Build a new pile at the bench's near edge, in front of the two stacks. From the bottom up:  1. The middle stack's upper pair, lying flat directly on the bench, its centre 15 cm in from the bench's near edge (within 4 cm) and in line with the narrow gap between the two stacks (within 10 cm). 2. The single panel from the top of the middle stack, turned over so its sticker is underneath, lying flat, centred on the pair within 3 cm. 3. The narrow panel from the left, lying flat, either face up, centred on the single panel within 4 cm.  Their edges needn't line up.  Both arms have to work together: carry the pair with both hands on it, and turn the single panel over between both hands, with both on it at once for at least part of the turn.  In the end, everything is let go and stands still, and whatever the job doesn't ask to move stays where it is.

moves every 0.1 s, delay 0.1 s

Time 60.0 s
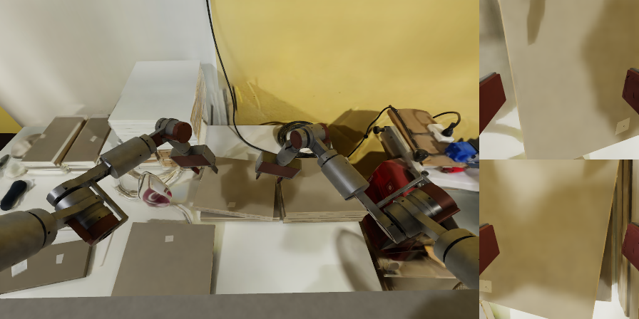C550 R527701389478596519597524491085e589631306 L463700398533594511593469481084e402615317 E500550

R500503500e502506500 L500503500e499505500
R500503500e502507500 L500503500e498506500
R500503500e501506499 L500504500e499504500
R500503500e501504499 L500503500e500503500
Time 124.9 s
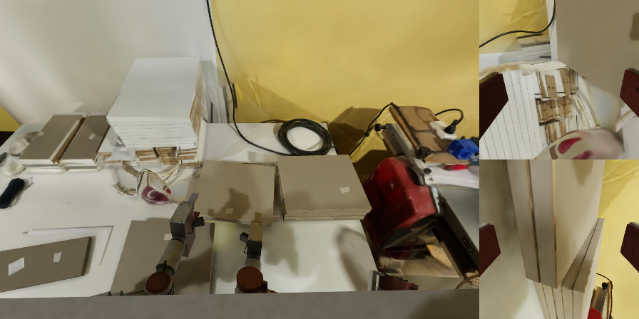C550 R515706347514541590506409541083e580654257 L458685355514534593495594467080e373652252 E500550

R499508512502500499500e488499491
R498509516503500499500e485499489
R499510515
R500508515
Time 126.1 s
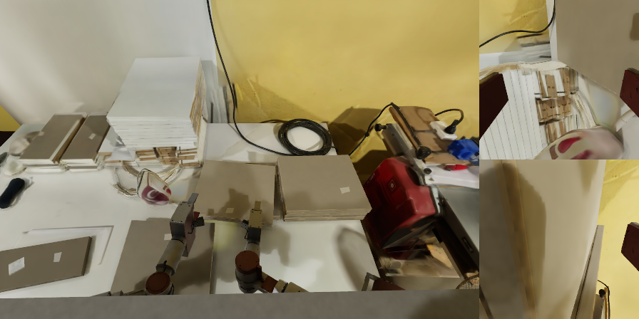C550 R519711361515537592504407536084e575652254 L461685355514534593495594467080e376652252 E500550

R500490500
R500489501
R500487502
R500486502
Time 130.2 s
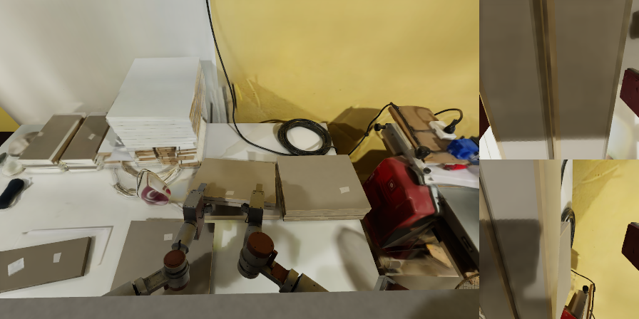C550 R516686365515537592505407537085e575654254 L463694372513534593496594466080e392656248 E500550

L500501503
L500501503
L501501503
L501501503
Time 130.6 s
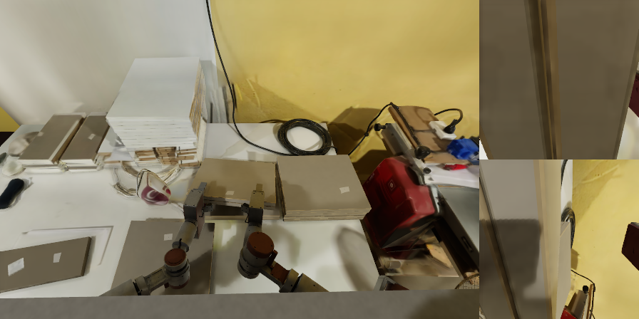C550 R516686365515537592505407537085e575654254 L463694374513534593496594466080e392656249 E500550

L500501502
L500501502
L500501502
L501501503
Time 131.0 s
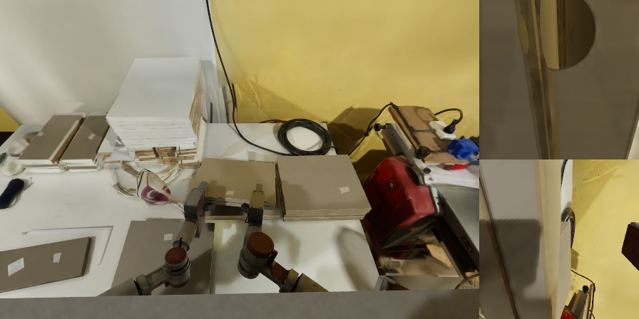C550 R516686365515537592505407537085e575654254 L463694375513534593496594466080e393656250 E500550

L501501503
L501501502
L500501502
L500501502
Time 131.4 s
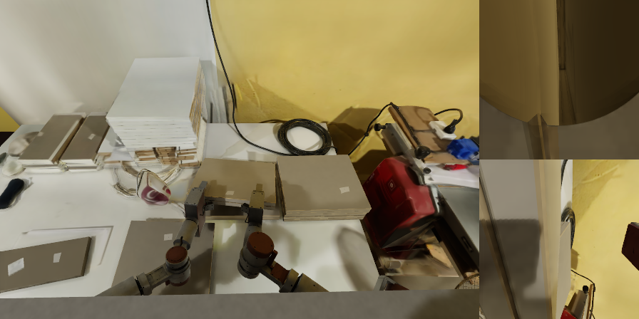C550 R516686365515537592505407537085e575654254 L463695375513534593496594466080e393656250 E500550

L500500502
L500500501500500500460
L501500501499500500460
L500501500499500500460
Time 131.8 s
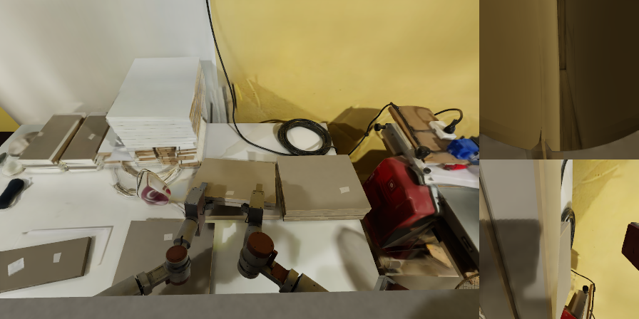C550 R516686365515537592505407537085e575654254 L463695376513534593496594466054e393656251 E500550

L500500500500500500460
L500501500500500500463
L500501500500500500463
L500500500500500500463
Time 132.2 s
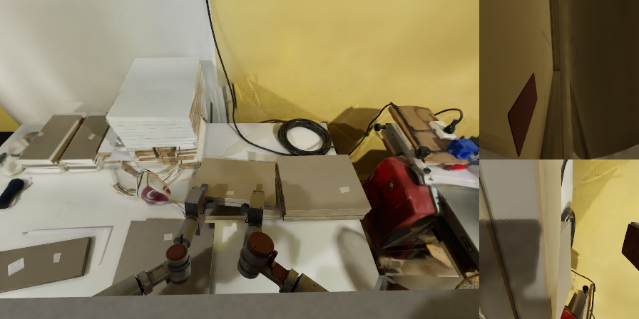C550 R516686365515537592505407537085e575654254 L463694377513534593496594466038e393656251 E500550

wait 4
R500502499
R500504499
R500507499 L500499500
R500509498
R499510498501500500500 L500499500
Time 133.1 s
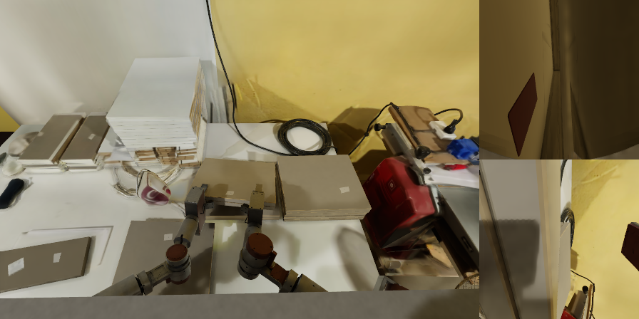C550 R516687365515536592505407536085e575654254 L463694377513534593496594466038e393656251 E500550

R500511498
R500508499
R500506501 L500499500
R501507502
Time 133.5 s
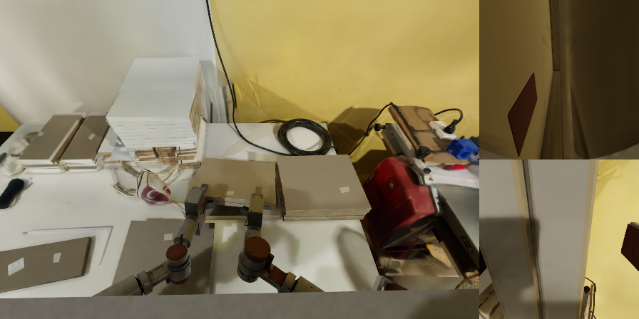C550 R516690365515535592505406535084e575654254 L463694377513534593496594466038e393656251 E500550

R501507502
R501506502
R501506502
R500504501
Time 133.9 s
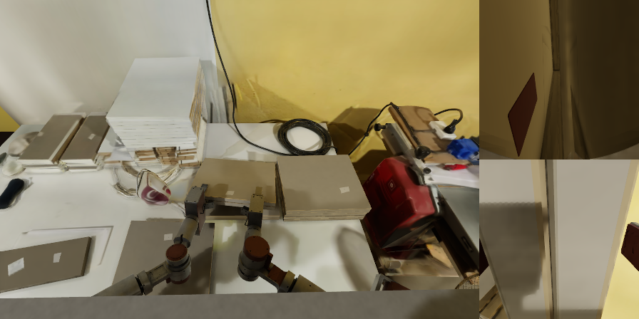C550 R516692366515535592505406535084e575653255 L463694377513534593496594466038e393656251 E500550

R500503501
R501504502
R501504503
R501503502
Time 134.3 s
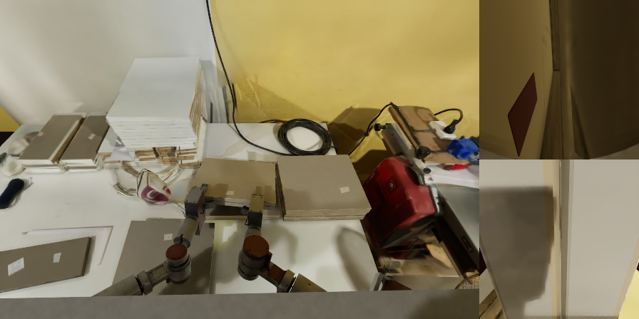C550 R516693367515535592505406535084e575653256 L463694377513535593496594466038e393656251 E500550

R501503502
R500503502501500500500
R500503502
R501503501
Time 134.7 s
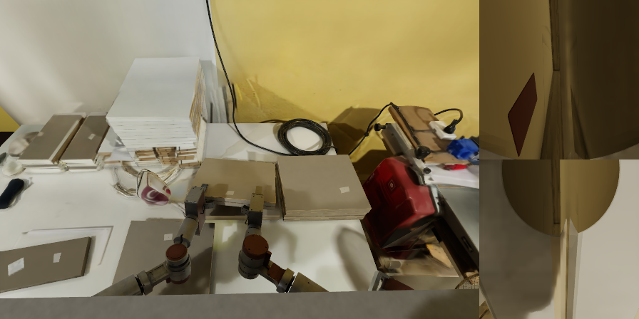C550 R516693368515534593505406534084e575653256 L463694377513535593496594466038e393656251 E500550

R501503501
R501503501
R501502502
R501502502
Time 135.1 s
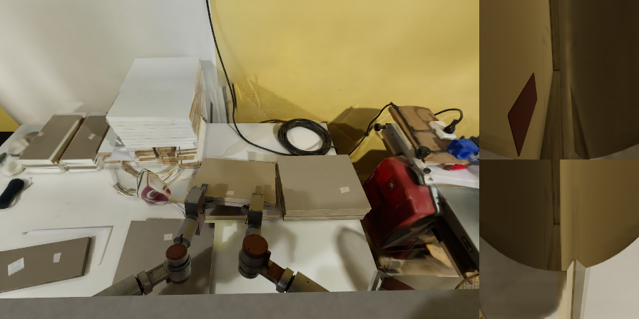C550 R516694369515534593505406534084e575653257 L463694377513535593496594466038e393656251 E500550

R501503502
R501503502
R501502502
R500502501
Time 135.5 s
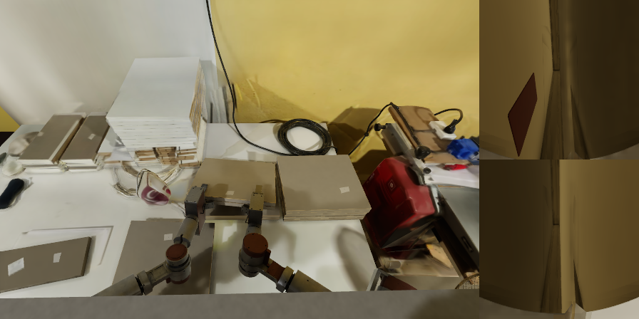C550 R516694370515534593504406534084e574653258 L463694377513535593496594466038e393656251 E500550

R500502500499500500460
R501502500499500500460
R501502500500500500460
R500502499500500500460
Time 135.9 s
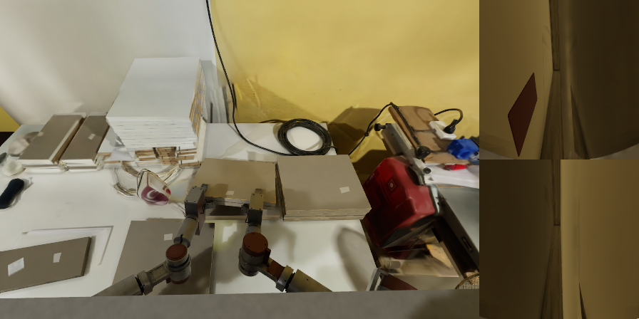C550 R516694370515534593504406534043e574653258 L463694377513535593496594466038e393656251 E500550

R500502499499500500463
R501501500500500500463
R500501500500500500463
hold
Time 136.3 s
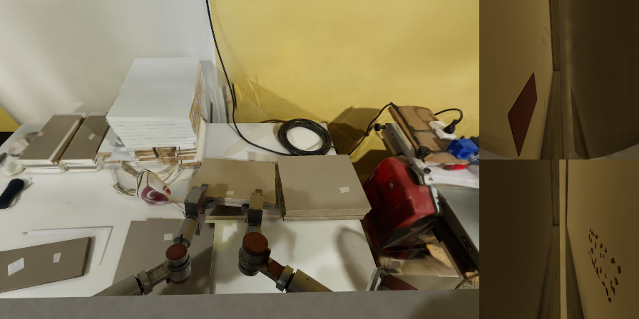C550 R516694370515534593504406534038e574653258 L463694377513535593496594466038e393656251 E500550

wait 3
R500500500 L500500500
R500499501 L500499501
R500496501 L500496501
R500494501 L500494501
R501494502 L500494502
R501493503 L500494502
R500493502 L500492503
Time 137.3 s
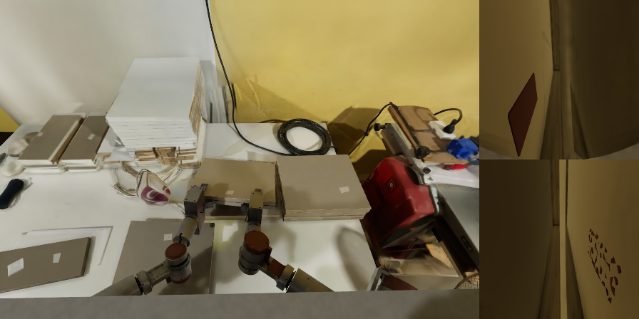C550 R516693370514536592505407535038e575653258 L463693376513536593496593465038e393656251 E500550

R500492502 L501492503
R500491503 L501492503
R500492503 L500492503
R501492503 L500492503
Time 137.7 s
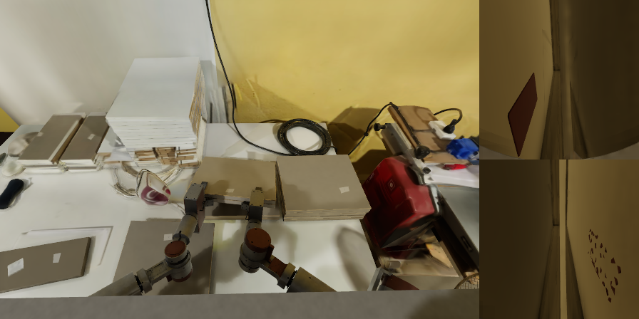C550 R516691371514536592505407536038e575653258 L463691377513536592495593464038e393656252 E500550

R501491503 L500492502
R500491503 L500492503
R500492503 L501492503
R500492503 L501492503
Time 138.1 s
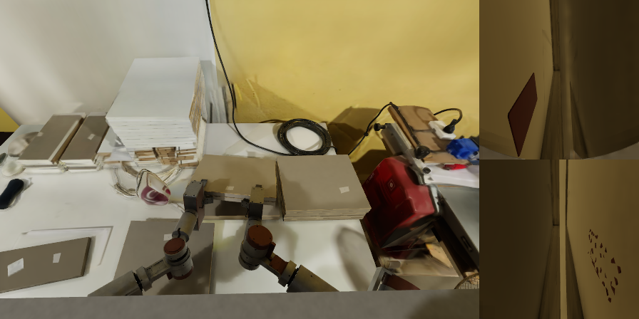C550 R516688372514536592505407536038e575653259 L463688378513536592496593464038e393656252 E500550

R501492503e505500507 L500492503
R501491503e505500508 L500491503
R501491504 L501491502
R500491503 L501492502e504501498
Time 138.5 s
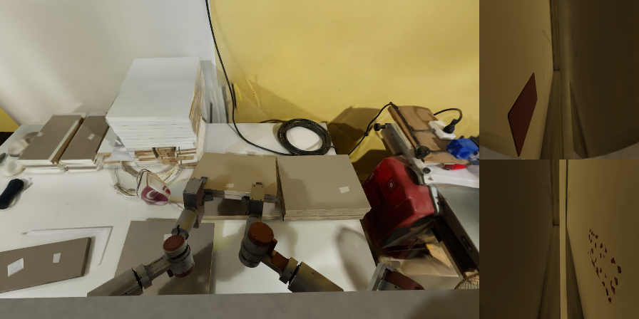C550 R516685372514536592505407536038e576652261 L463685379513536592495593464038e393656253 E500550

R500491503 L500492503e504501498
R501491503 L501492503
R501492503 L501492503
R500492503 L500492503
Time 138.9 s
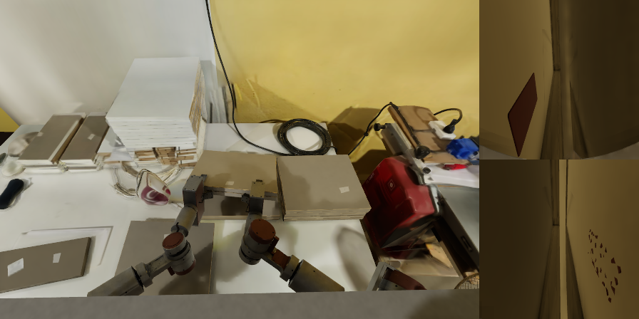C550 R516682373514536592505407536038e576652261 L463682380513536592496593464038e394656253 E500550

R500491503 L500492502
R500491502 L501492502
R501491503e505499508 L501492503
R501491503e505499509 L500492503
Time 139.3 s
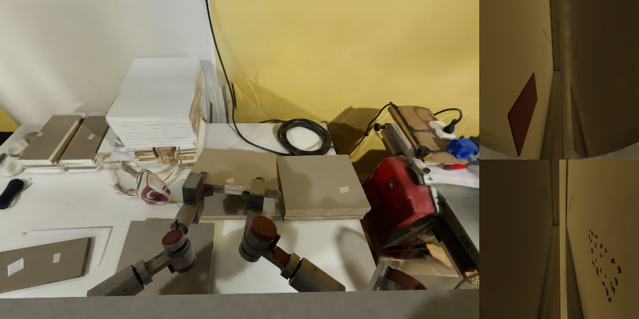C550 R517679374514536592505407536038e576652262 L464679381513536592496593464038e394656254 E500550

R500491504 L500491503
R500492503 L500492503
R501491503 L500492503
R501491503 L501491503
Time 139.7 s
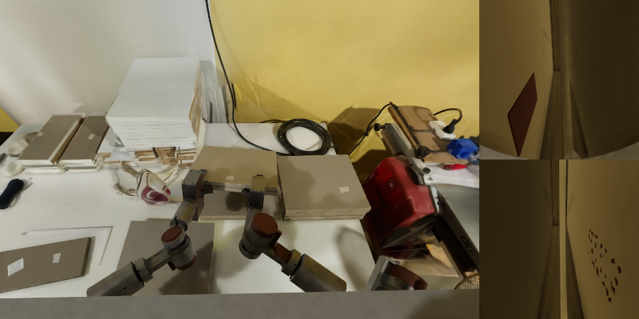C550 R517676375515536592505407536038e577652265 L464676382513536592496593464038e394655255 E500550

R500492503 L501491503e505501499
R500491503 L500492503e505501499
R500491502 L500492502
R501492502e504499508 L500492502
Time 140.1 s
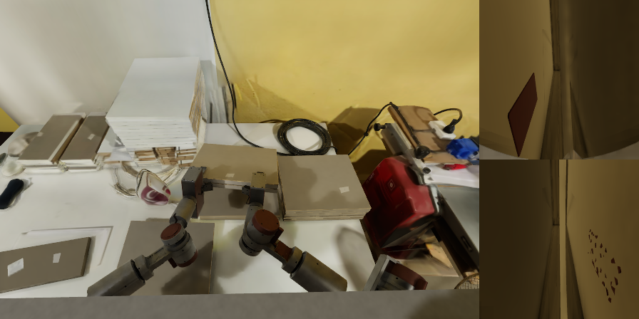C550 R517674376515536592505407536038e577651266 L464673383513536592496593464038e396655256 E500550

R501492503e505499509 L500492503
R501491504 L501492503
R500491503 L501491503
R500491503 L500491503
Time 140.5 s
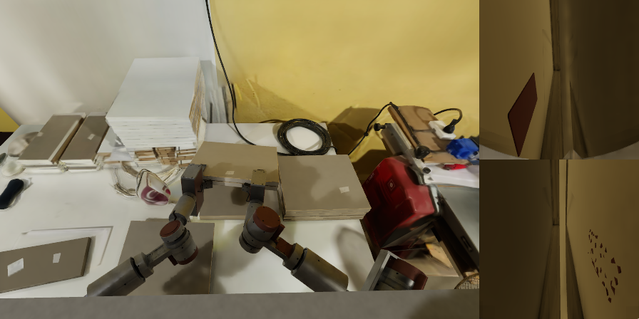C550 R517671377515536592505407536038e578651268 L464671383513536592496593464038e396655257 E500550

R501491503 L500492503
R501491503 L501492502
R501491503 L500491502
R501491503 L500491503
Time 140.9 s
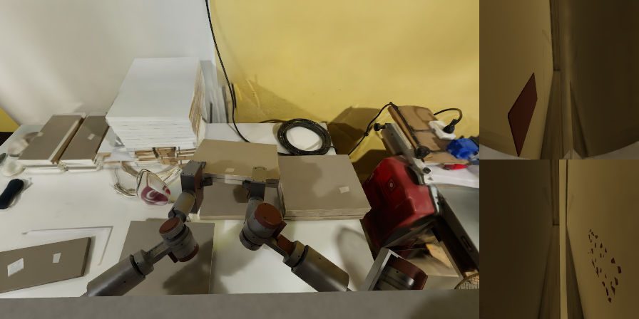C550 R517668378515536592505407536038e578650269 L464668384513536592496593464038e396655258 E500550

R501491503e504498509 L501492503e505501500
R500491503e504498510 L501492503e506501499
R500491503 L500492503
R501492503 L500492502
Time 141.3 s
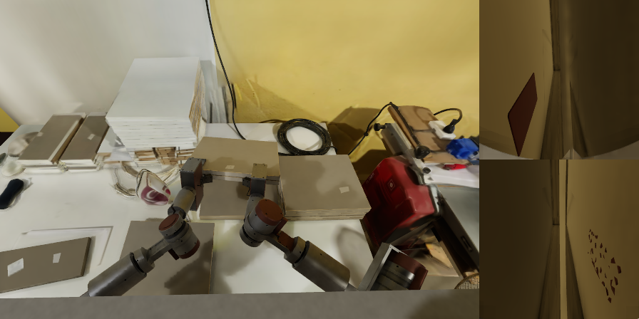C550 R517665379515536592505407536038e579650272 L464665385513536592496593464038e397655259 E500550

R500491503 L500491502
R500491503 L500491503
R501491503 L501492503
R501491503 L501492503
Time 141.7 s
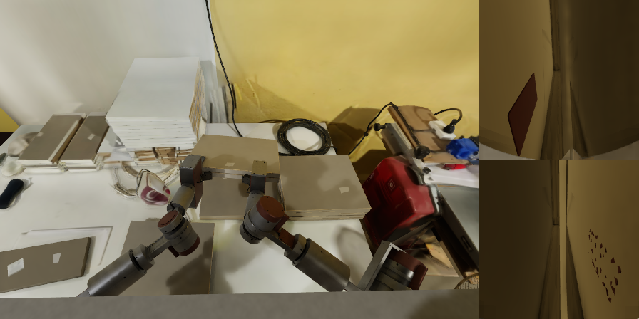C550 R517662380515536592505407536038e578649273 L464662386513536592496593464038e398655260 E500550

R500491503 L500491503
R500491502e504498509 L500491502
R501491502e505497510 L501492502
R501491503 L501492503
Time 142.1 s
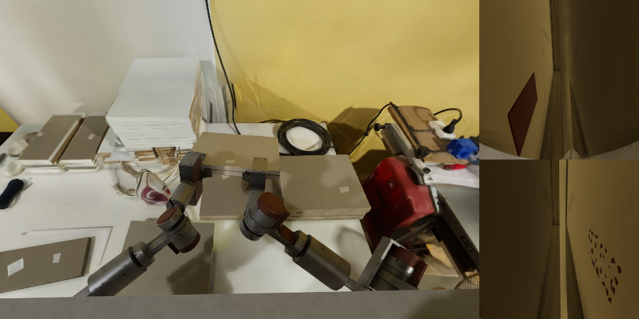C550 R517659380515536592505407536038e579648275 L464659387513536592496593464038e398654262 E500550

R500491503 L500491503
R500491503 L500491503e505500500
R501491503 L500492503e505501500
R501491503 L500492502
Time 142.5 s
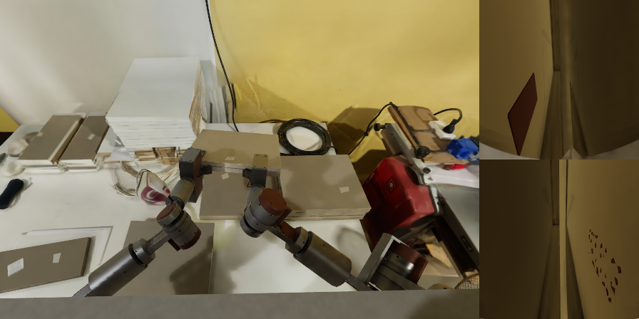C550 R518657381515536592505407536038e579648277 L465656388513536592495593464038e399654263 E500550

R501491503 L501492502
R501491503e503497509 L500492503
R501491503e504497510 L500491503
R500491503 L500491503
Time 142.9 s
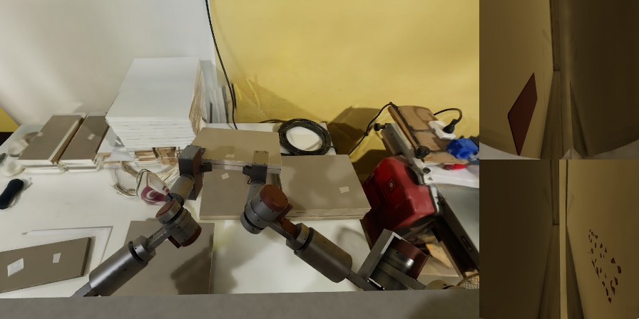C550 R518654382515536592505407536038e579647279 L465654389513536592496593464038e400654264 E500550

R500491503 L501492503
R500491503 L500492502
R501491503 L500491502
R501491503 L501491503
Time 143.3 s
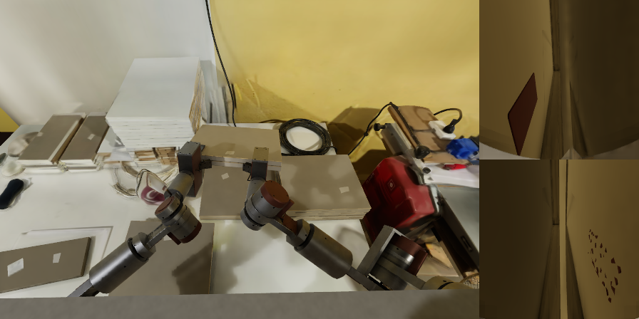C550 R518651383515536592505407536038e579646281 L465651389513536592496593464038e400653266 E500550

R501491503 L500492503
R500491503e503496510 L500492503
R500492502e504496510 L501491502
R500491503 L501491502
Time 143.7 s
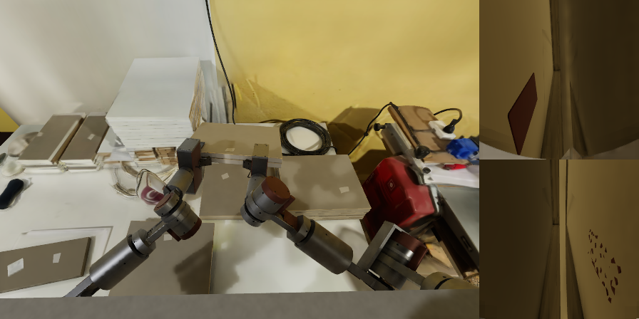C550 R518648384515536592505407536038e579644284 L465648390513536592496593464038e401652268 E500550

R501491503 L500492503501500500490
R501491503 L500491503
R501491503 L501491502
R500491502 L500491503
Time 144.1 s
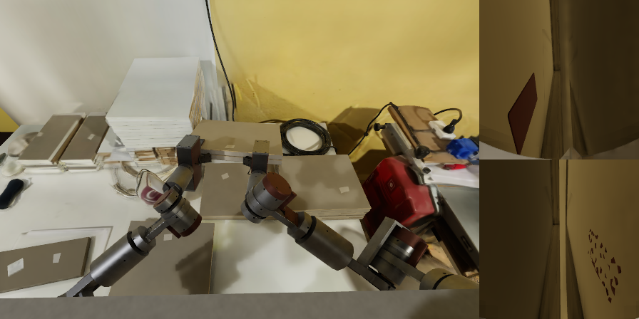C550 R518645385515536592504407536038e579643286 L465645391513536592496593464038e401652270 E500550

R501491502 L500491503
R501491503e504495510 L501492503
R500491503e504495511 L501492502
R500491503 L500491502
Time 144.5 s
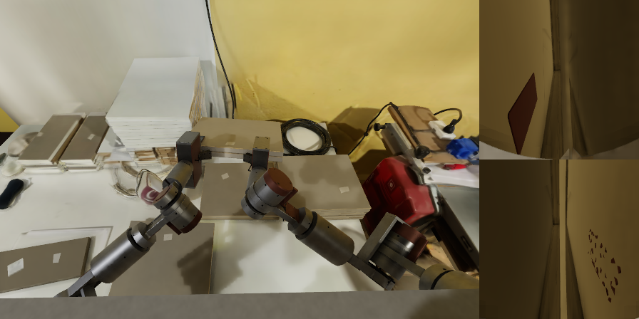C550 R518642386515536592504407536038e579642288 L465642392513536592496593464038e402651271 E500550

R501491503 L500491503
R501494502 L500494502
R500497501 L500497501
hold
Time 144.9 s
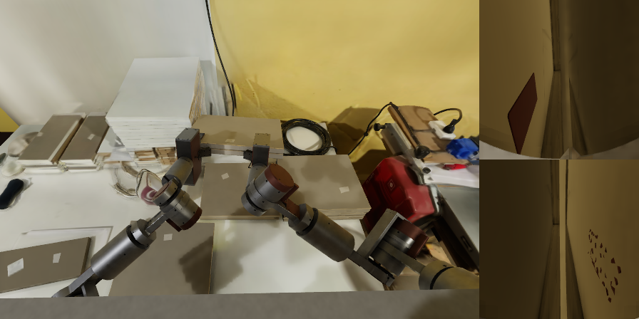C550 R518640387515536592504407536038e579641290 L465640393513536592496593464038e403650273 E500550

hold
R500498500
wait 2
R500496501 L500497501
R500494502 L500494502
R500493502 L500493502
R500493502 L500493502
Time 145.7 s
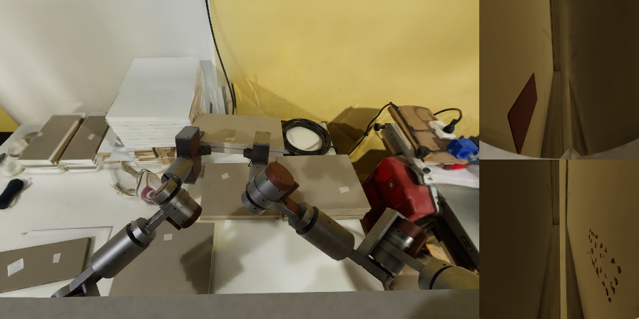C550 R519638387515536592504407535038e579640291 L465638393513535593496593465038e403650274 E500550

R501493502 L500493502
R501494502e504495509 L500493502
R500494502e504494511 L501494502
R500493503 L501494502
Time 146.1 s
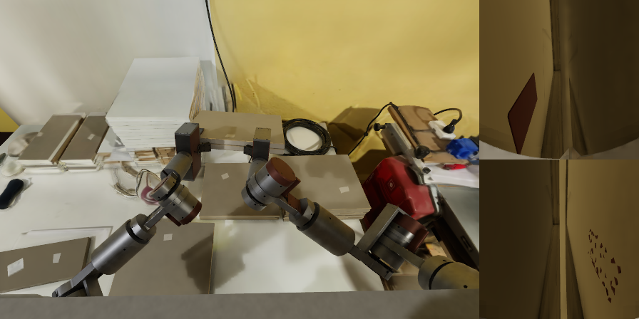C550 R519635388515536592504407536038e579639293 L466635394513536593496593465038e404649276 E500550

R500493502 L500493502
R500493502 L500493502
R500493502 L500493502e497496508
R500493502 L500493502e496496509
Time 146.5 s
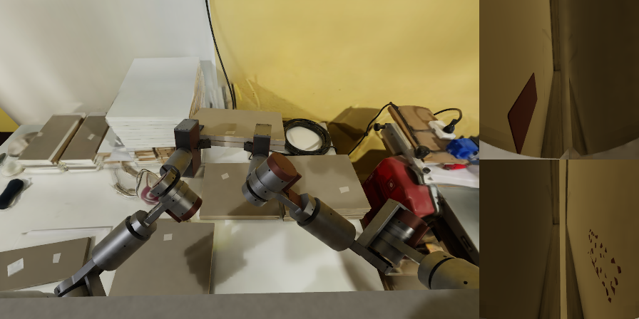C550 R519632389515536592505407535038e579637295 L466632395513536593496593465038e404648278 E500550

R500493502e503495509 L500493502
R500493502501500500490e504494510 L500494502
R500493503 L500493502
R500493502 L501493502
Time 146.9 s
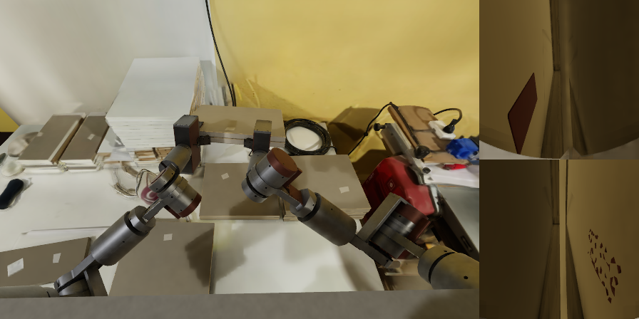C550 R519630390515535592505406535038e579635298 L466630396513535593496594465038e404647281 E500550

R500493502 L500494502
R501493502 L500493502
R500493502 L500493502
R500493502 L501493502
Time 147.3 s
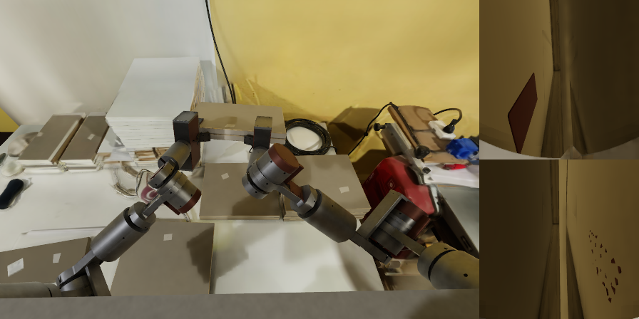C550 R519627391515535592505406535038e579634300 L466627397513535593496594465038e404646283 E500550

R500493502e502495507 L501493502
R501493502e502495507 L500494502
R501493503 L500494502e496496508
R500493503 L500493502e496495508
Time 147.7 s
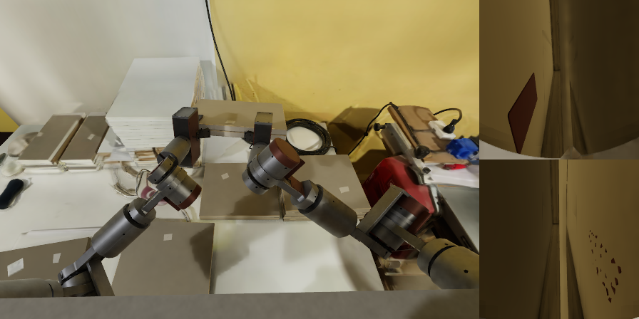C550 R519624391515535592505406535038e579632302 L466624398513535593496594465038e405645285 E500550

R500493502 L500493503
R500493502 L501494502
R500493502 L501493502
R500493502 L500493502
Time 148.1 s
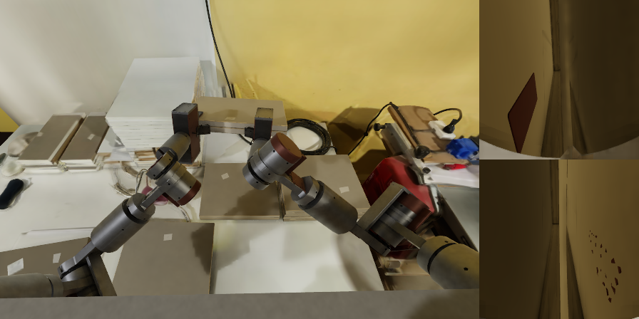C550 R519621392515535592504406535038e579631303 L466621399513535593496594465038e405643288 E500550

R500493502 L500493502
R500493502 L500493502
R500493502 L500493502
R500494502 L500494502
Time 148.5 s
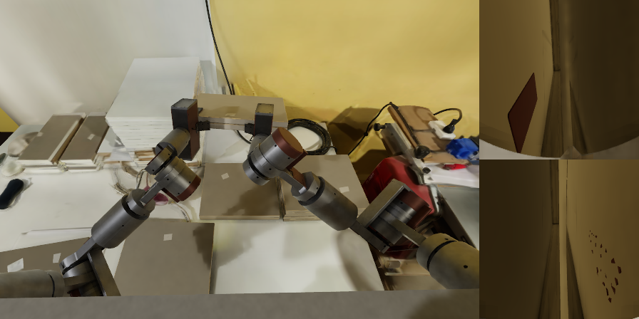C550 R519618393515535592505406535038e578629305 L466618400513535593496593465038e405641290 E500550

R500493502 L500494502e496495508
R500493502 L500493502e496495508
R500493502e496500498 L500492503
R500493502e496501498 L500494503
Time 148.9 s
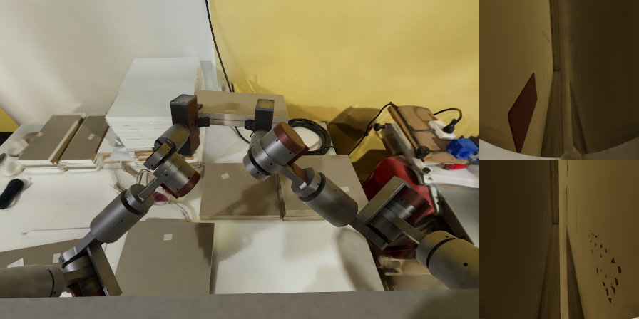C550 R520615394515535592504406535038e577628306 L466615400513535593496594465038e405640293 E500550

R500494502 L501493502
R500493502 L500493502
R500493502 L500494502
R500493502 L500494502
